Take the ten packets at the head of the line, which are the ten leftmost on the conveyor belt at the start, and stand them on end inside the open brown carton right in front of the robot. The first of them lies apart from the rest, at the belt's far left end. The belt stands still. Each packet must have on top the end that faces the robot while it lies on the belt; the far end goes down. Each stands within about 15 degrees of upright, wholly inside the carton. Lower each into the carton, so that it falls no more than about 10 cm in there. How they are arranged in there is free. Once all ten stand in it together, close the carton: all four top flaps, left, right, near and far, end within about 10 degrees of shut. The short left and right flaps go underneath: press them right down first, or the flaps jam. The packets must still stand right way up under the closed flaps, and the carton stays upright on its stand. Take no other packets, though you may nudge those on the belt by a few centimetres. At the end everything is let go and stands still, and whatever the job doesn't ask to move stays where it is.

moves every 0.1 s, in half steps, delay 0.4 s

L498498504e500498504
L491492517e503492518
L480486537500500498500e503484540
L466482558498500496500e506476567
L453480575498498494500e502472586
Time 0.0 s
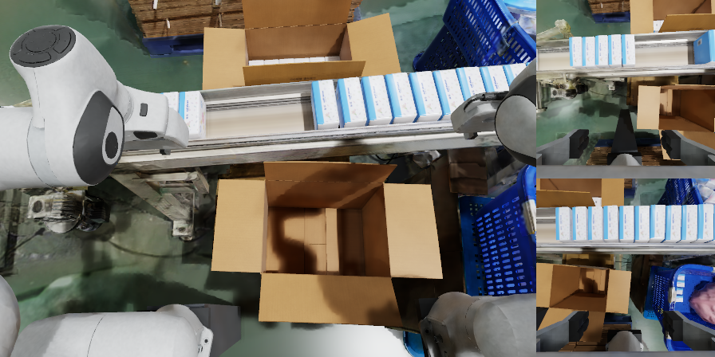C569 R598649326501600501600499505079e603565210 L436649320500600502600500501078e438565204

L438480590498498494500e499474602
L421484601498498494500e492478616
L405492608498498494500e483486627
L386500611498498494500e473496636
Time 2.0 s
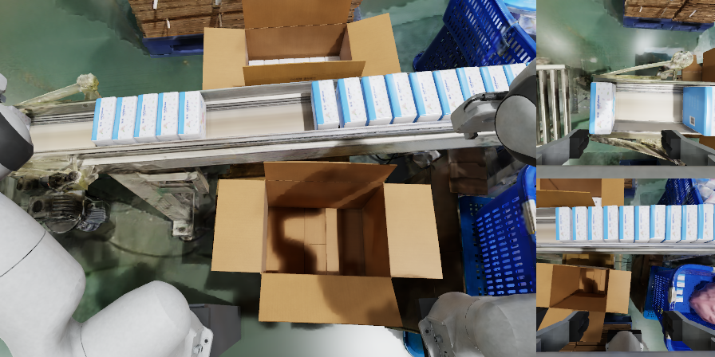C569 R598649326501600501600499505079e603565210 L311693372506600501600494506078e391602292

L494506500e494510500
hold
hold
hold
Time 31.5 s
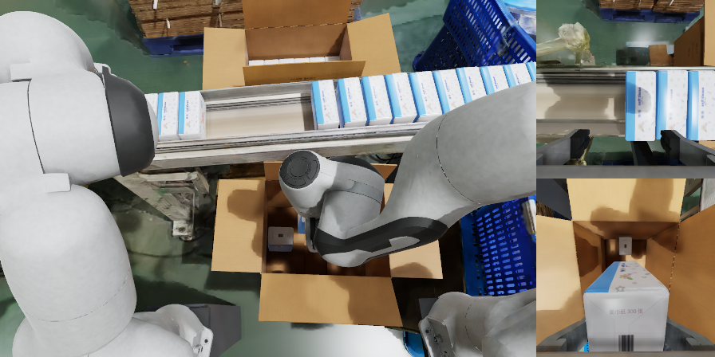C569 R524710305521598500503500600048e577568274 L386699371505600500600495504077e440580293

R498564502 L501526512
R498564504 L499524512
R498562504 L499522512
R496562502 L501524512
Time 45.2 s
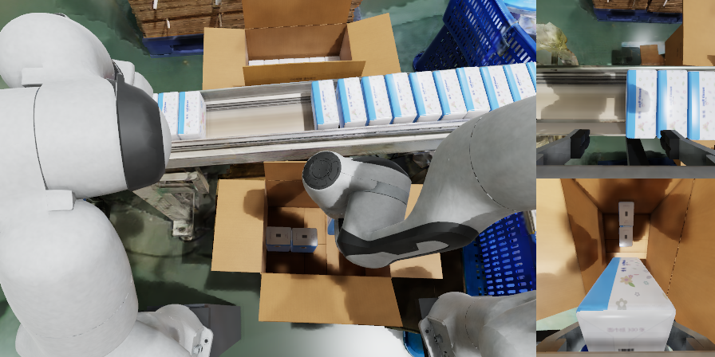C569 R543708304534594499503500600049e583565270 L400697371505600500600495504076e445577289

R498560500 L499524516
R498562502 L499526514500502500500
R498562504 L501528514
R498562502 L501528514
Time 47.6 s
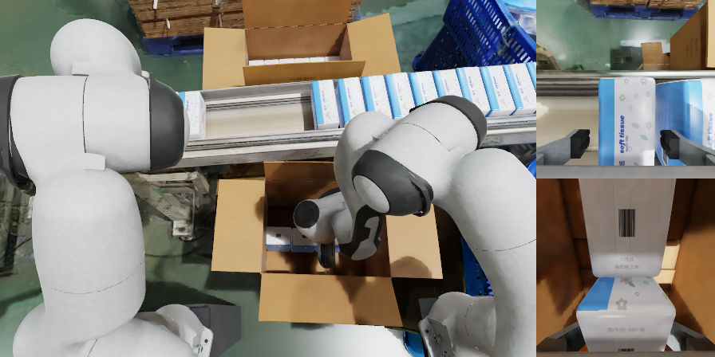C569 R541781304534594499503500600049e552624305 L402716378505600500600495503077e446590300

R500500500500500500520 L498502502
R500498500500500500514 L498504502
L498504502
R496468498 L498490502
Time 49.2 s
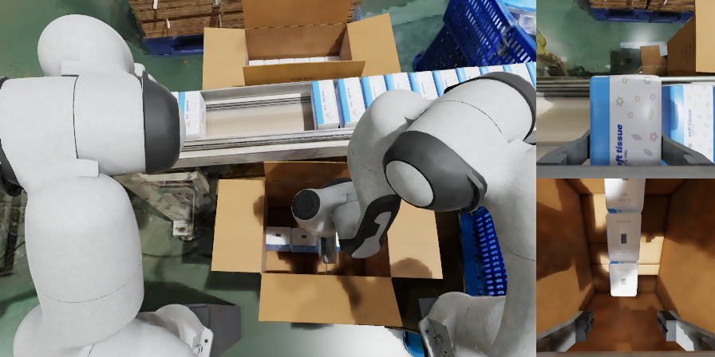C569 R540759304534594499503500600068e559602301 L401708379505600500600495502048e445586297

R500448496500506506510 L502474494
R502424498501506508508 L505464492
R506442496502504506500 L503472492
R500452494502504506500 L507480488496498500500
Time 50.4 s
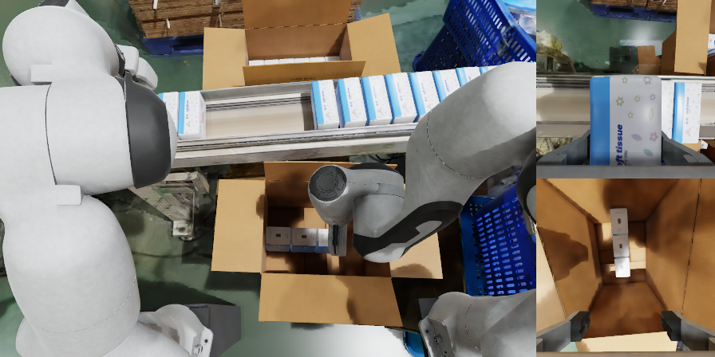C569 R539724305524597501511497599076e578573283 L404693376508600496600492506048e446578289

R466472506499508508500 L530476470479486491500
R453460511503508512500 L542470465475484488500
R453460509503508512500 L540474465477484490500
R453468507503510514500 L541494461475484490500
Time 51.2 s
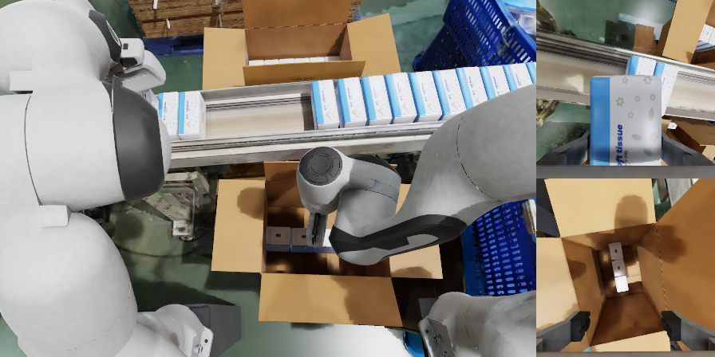C569 R524706308510599503522495597076e582566272 L415686367520595477596486523048e446574284

R453468511503510512500 L542506465477484490500
R453468509503510514500 L542504465477484490500
R451468509505510514500 L543504463477484488500
R451468511505510514500 L545506463477484488500
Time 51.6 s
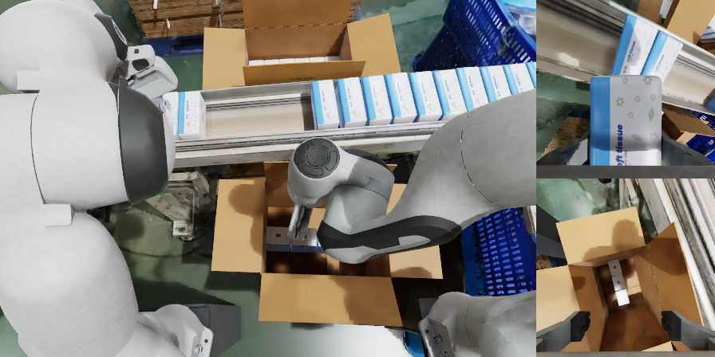C569 R513699311498600507531494595076e582565269 L426687358532587462591483538048e447575285

R451468511505510512500 L543506463477484488500
R453468513503510514500 L544506465477484488500
R451468509503510514500 L544504467477484488500
R451468509505510514500 L542504465477484488500
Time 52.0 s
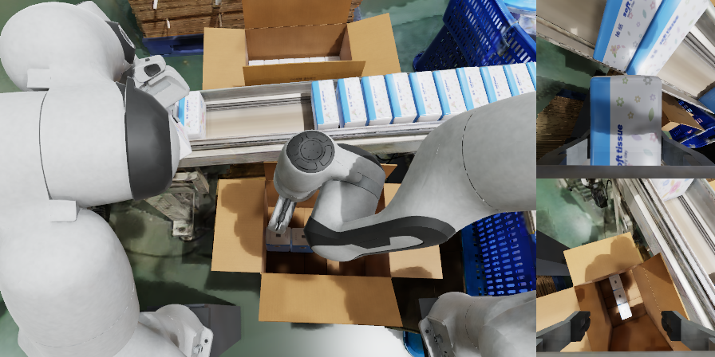C569 R503692313489599511538494592076e582564267 L435688350543577453584484552048e448576286

R451468511505512514500 L542504465477482488500
R453470513505512514500 L542504465477482488500
R453472513505510514500 L544506465477484488500
R453474511505508512500 L542504467479486491500
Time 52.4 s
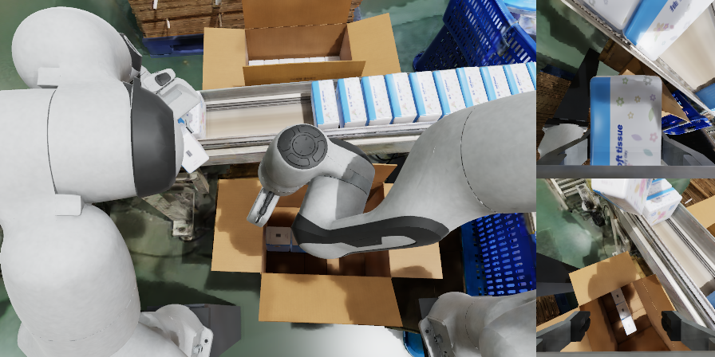C569 R494686315481597515545495589076e581564267 L443690344554566447577487562048e448577288

R461478509503508510500 L534504472483488491500
R471484510501506508500 L525500480486490493506
R484492507 L515498489490494495500
R486494505502502504500 L513500491492496497500
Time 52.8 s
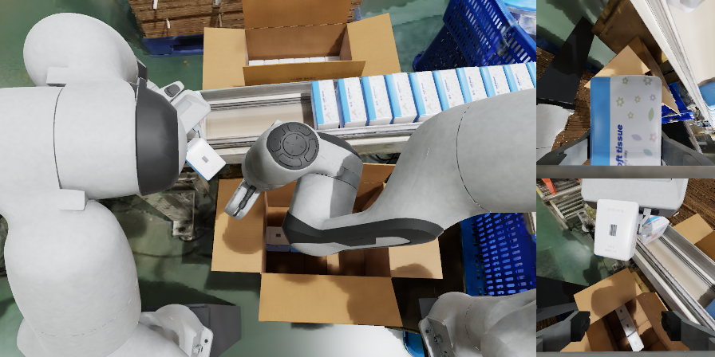C569 R483678318471593521553497585076e580565267 L453691336566550444567493574049e449578289

R484492505502504504500 L513498489492494495500
R482492503502504504500 L515500487492494495500
R486496503502502504500 L513500489492496497500
R488494505502502504500 L511498491494496498500
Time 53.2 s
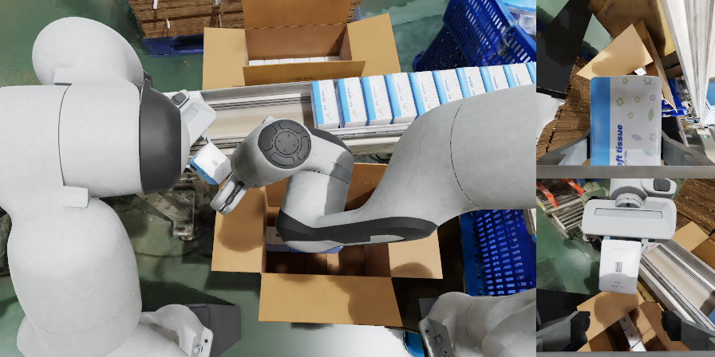C569 R479675319468592523555498583076e579565267 L457692333570544444564496577049e449579290

R488494505500504504500 L511498491494496496500
R488494505500504504500 L511500489494496496500
R490498503 L509500493494498498500
R496500502 L504498498
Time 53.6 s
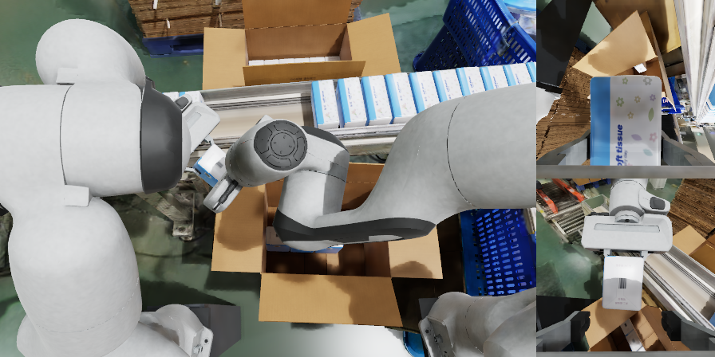C569 R476674319466591525557499582076e578566267 L459692331573540445561499579049e449579290

hold
L500496500
hold
hold
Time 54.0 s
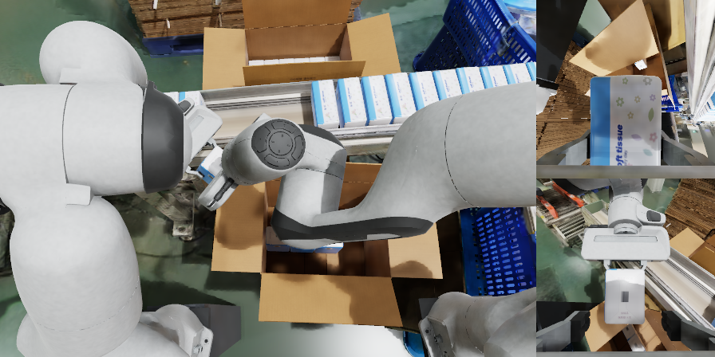C569 R474672320465590525558500581076e577566268 L461693329575537445559500581049e449580290

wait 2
R494516504
R490530505
R487540507
R489536509
R489532509
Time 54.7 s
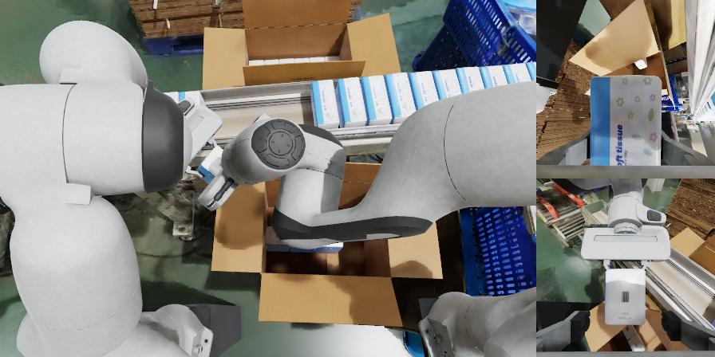C569 R474673320465590525558500581076e577566268 L461692330575536445559500581049e449580290

R487534507
R492522503502500500468
R496506502502500500468
R500494500500500500482
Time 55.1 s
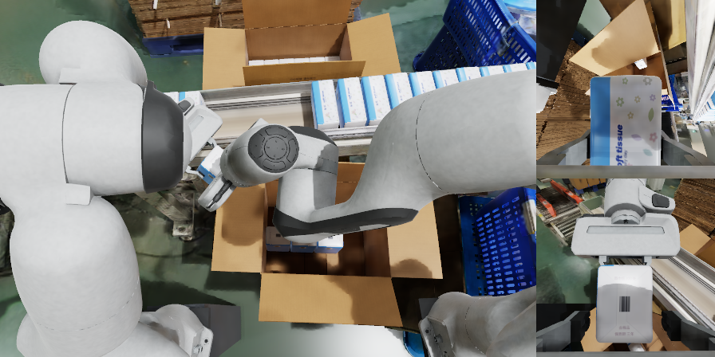C569 R472680322465590525558500581076e573569273 L461692329575536445559500581049e449580290

R500496500
hold
hold
L500502500502500500530
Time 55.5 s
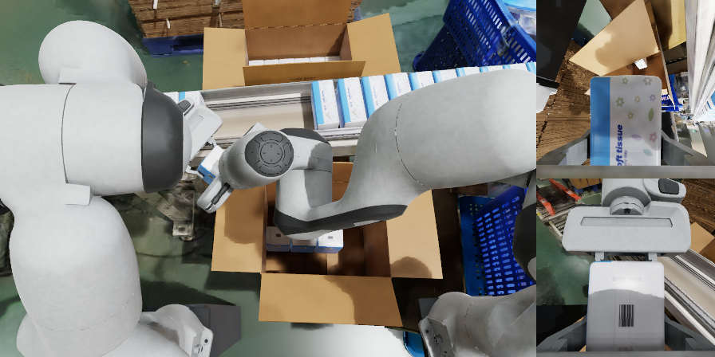C569 R471684322465590526558500581048e570572275 L461692329575536445559500581049e449579290

L500502500502500500530
L498500500500500500520
hold
L479488517
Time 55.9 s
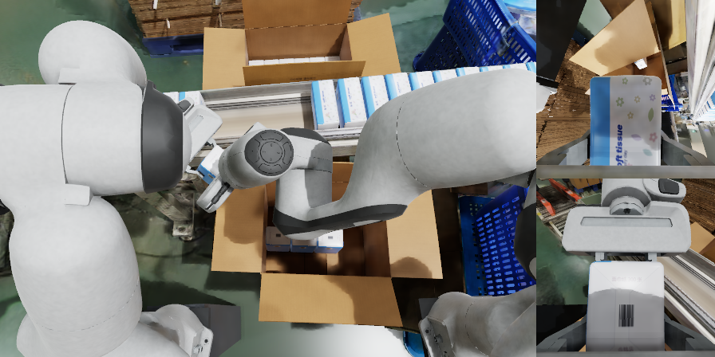C569 R471684322465590525558500581048e570572275 L461692329575537445559500581058e449579290

L460480529
R513512481496512500500 L447478539502502502500
R527524462490524499500 L451486537504504502500
R536528448488528499500 L462496534516512507500
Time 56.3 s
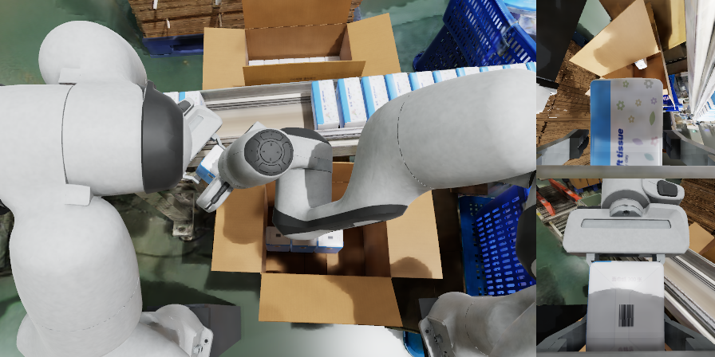C569 R471684322465590525558500581048e570572275 L461692330575537445559500581078e449580290

R533522452488528499500 L464500534523518512500
R540526465488528499500 L464502532529520516500
R546530471488528499500 L466502530529520516500
R551526485490528499500 L464504530529520514500
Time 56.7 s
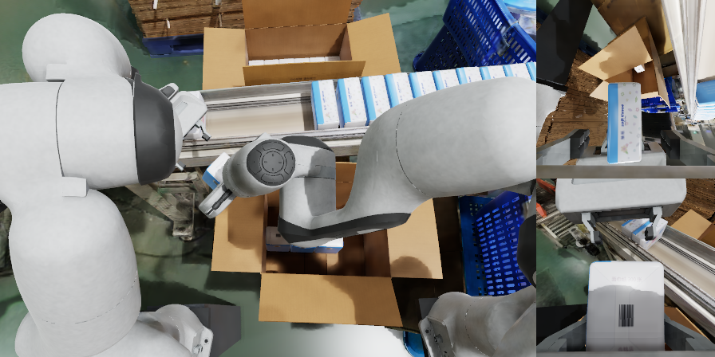C569 R475688316469592524569505572048e570571272 L450688338572541445562497579077e446580292

R555524492490526501500 L464504532527520514500
R556524500488528501500 L464504532527520514500
R558524506486528501500 L464504532529522516500
R557522514488528499500 L464506530529520516500
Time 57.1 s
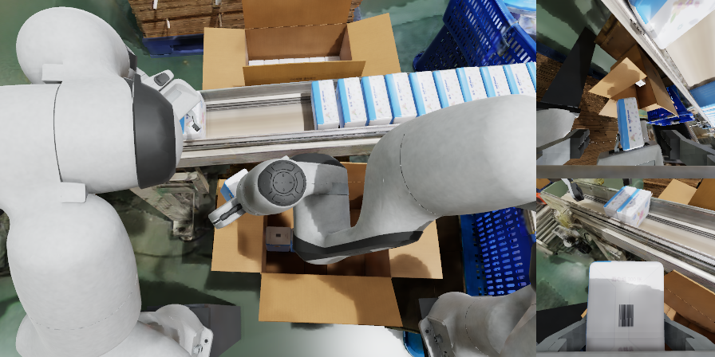C569 R484694310475594522583510555048e570569269 L443689345559561446573488567077e447579290

R555520512488526499500 L466506530529520514500
R553520510488526499500 L466508530529520514500
R555520514488526501500 L464508532529520514500
R555520514488528501500 L466510530529520514500
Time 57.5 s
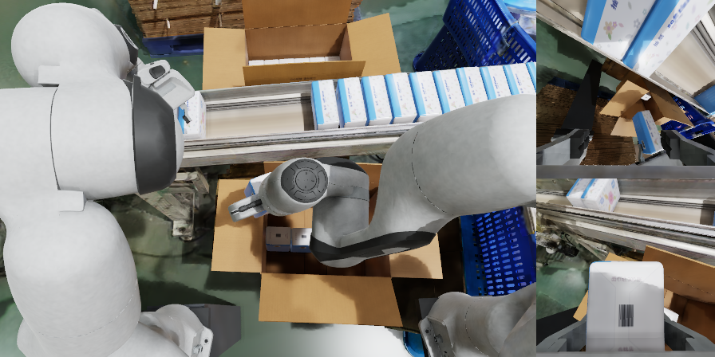C569 R496699311479596518592513536048e573568270 L435689352543577453584484552077e448577288

R555520512488528501500 L464512528529520514500
R553522512488526499500 L466514530529520516500
R547520511488524499500 L470512528527518514500
R530514508492516499500 L481510517515510509500
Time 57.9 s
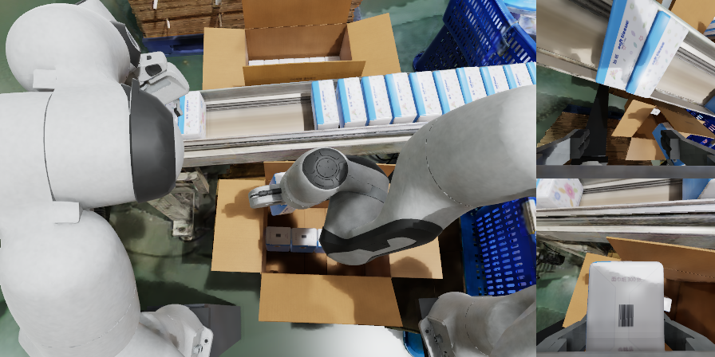C569 R507703314483598514597515517048e575568272 L429691359531588464591483537077e449575286

R508504503 L481510515516510507500
R496500498 L479508519517514509500
L479512521519512509500
L489508507510506505500
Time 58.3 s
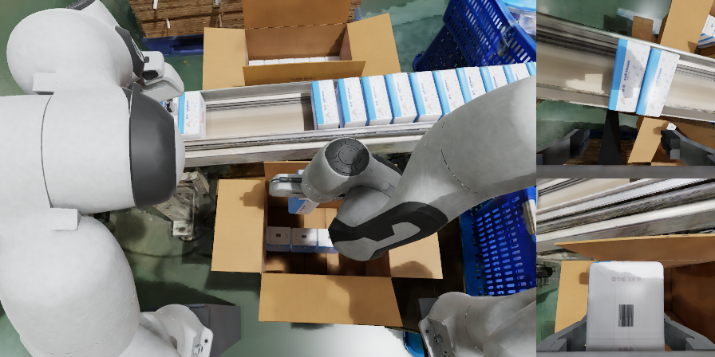C569 R518707316485599508599515498048e578568275 L422693365518596479597487522077e449574284

L491506509508506505500
L491504509508506505500
L489508511510506505500
L489508509510506505500
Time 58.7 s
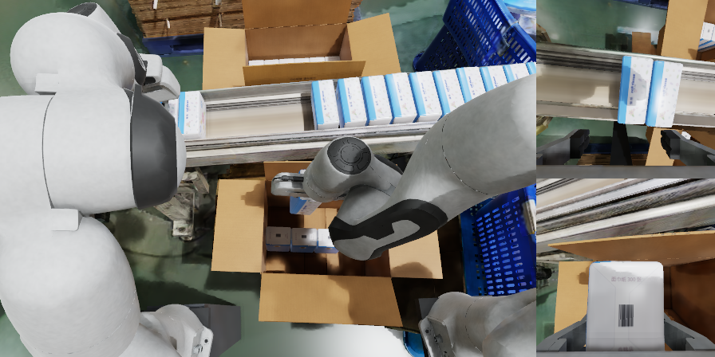C569 R518708316485599508599515496048e579568276 L418695368511599489599491513077e449574284

L489508511510506505500
L489508509510506505500
L493506508506504502500
L498504504
